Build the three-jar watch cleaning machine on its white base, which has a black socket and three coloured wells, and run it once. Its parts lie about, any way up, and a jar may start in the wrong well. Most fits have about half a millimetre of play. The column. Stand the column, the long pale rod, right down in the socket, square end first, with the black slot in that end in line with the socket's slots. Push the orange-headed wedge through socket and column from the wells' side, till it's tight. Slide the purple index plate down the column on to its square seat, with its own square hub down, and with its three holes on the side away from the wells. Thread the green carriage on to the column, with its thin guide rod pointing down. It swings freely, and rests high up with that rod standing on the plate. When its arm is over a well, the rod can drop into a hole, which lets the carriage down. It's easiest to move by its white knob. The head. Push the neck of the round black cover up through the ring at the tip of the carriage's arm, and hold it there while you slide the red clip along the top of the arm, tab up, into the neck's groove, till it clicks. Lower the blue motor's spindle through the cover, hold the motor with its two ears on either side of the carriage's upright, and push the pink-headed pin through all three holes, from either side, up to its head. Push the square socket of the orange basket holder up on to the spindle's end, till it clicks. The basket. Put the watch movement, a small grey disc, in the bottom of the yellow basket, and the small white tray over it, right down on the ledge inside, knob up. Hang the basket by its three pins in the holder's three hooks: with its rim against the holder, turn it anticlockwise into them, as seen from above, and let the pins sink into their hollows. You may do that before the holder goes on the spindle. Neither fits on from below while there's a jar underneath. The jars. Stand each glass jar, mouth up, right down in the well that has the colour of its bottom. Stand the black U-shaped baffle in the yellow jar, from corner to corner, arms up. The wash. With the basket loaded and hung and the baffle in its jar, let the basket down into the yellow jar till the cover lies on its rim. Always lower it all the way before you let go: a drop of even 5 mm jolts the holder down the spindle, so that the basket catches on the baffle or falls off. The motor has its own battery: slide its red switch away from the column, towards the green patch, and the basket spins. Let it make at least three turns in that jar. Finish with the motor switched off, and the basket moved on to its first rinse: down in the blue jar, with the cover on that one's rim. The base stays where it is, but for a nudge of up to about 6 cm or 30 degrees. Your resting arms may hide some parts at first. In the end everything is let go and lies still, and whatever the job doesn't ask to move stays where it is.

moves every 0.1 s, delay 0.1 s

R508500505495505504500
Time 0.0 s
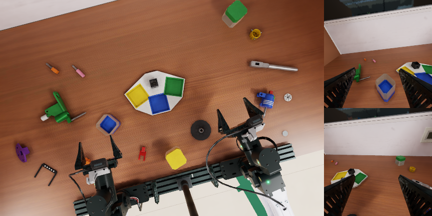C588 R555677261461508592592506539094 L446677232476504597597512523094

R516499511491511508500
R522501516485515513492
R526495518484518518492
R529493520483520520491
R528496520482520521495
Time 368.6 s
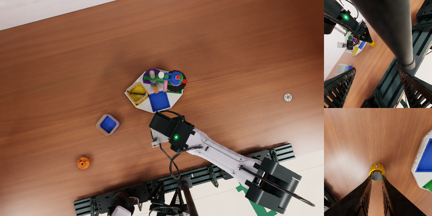C588 R514716235500600501474499597021 L507702188521544587567559454094

R500500501500499500506
R499499501
hold
R501480507501500503500
R502462512503501506500
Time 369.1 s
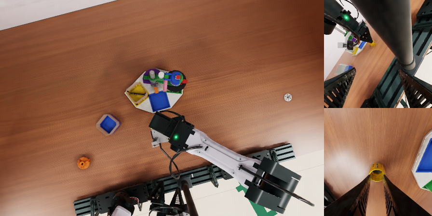C588 R514716235501600500474500597027 L507702188521544587567559454094

R524457515503505505520
R542457519503509506520
R557461521503512504510
R565467518501512501500
R565473519502512502500
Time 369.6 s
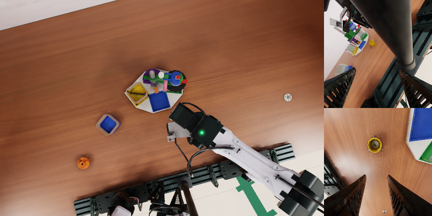C588 R530703240500600501488499599047 L507702188521544587567559454094

R566478520502512502500
R568488519502511501500
R569496518502510501500
R570503517500509500500
R570506518499508499500
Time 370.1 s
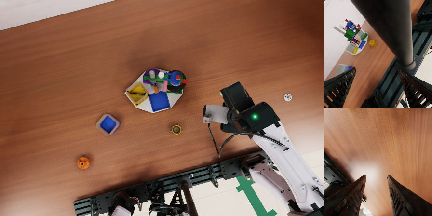C588 R559698249499600501514499599047 L507702188521544587567559454094

R570501522501508499500
R571496528504507500500
R572495527504507499500
R573493529505507499500
R574494526504508499500
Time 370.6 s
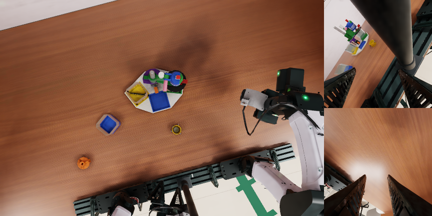C588 R589701258500600501536499593047 L507702188521544587567559454094

R575495525503509499500
R574495525503509498500
R573496525503510498500
R561501521503508498500
R549505517503506498500
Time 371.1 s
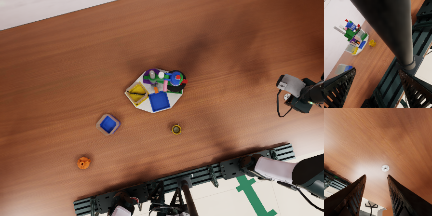C588 R618703268500600501553499585047 L507702188521544587567559454094

R525513507501502500500
R509518500500501501500
R502511497
R500507494
R502502496
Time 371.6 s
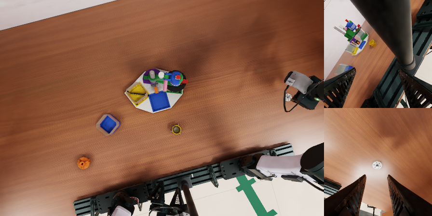C588 R625709270500600501557499582047 L507702188521544587567559454094

R503500498
R502500497
R503500497
R503500498
R503500498
R503500498
R503500497
R503500498
R502500498
R502500498
R502500498
R503510498500500500486
R504521498500500500486
R503527496499500500493
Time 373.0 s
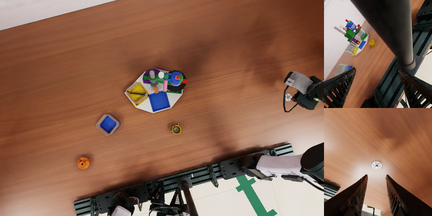C588 R626711270501600502557498582037 L507702188521544587567559454094

R501528495
R501521496
R501516496
R501509497
R501504497
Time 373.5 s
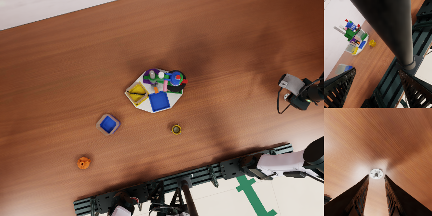C588 R626721270501600501557499582034 L507702188521544587567559454094

R501501498
R501500498
R502500498
R502500498
R502500498
R501500498
R501500498
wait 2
R501500499500500500472
R501499500500500500472
R501499500500500500489
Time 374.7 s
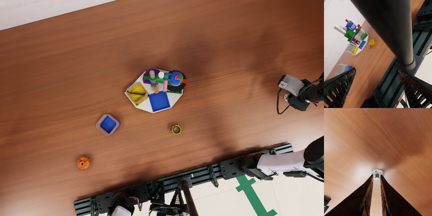C588 R626721269500600501557499582012 L507702188521544587567559454094

hold
hold
hold
R504482506503500498500
R508465511506500496500
R500454512507497496500
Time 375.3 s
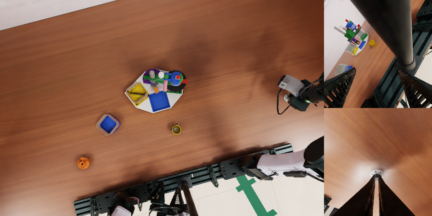C588 R626721269499600499557501582007 L507702188521544587567559454094

R492445514508494495500
R465461501506488497500
R443481492505483499500
R428493482502481501500
R426496479501481501500
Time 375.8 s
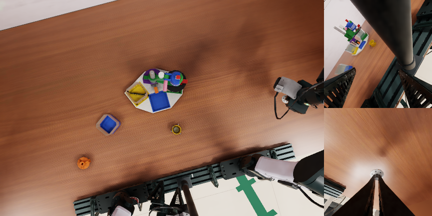C588 R614710265501600501546498589007 L507702188521544587567559454094

R428492483502482501500
R429491483503483501500
R430492482502484502500
R430494480502484502500
R430494479502485502500
